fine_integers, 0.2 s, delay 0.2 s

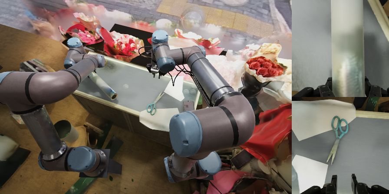R 502 -65 211, 0 0 -100, 26 97 0, 28. L 614 423 67, -1 0 -100, -71 70 0, 57. Camera -81 -23 1033, 46 3 -89, 2 -100 -2
50160,-6489,21143,4121,31142,45,2771,61398,42328,6674,12072,-28919,-20,5651

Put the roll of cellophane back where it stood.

50175,-6520,21168,4118,31135,45,2817,53652,31768,6945,17141,-26222,-18,3544
